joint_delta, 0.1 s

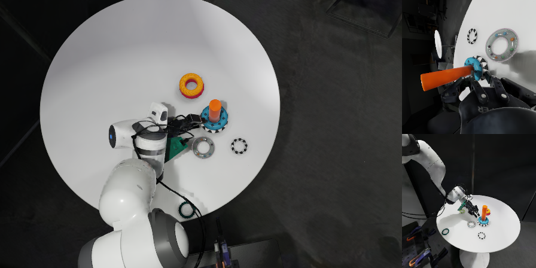R joints 17 45 -17 -105 -61 133 47, 633 -135 62, 11 -78 -61, -10 60 -79, 39. Camera 323 -88 1294, 21 -4 -98, -20 -98 -1

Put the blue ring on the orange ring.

R489523496519489526503501
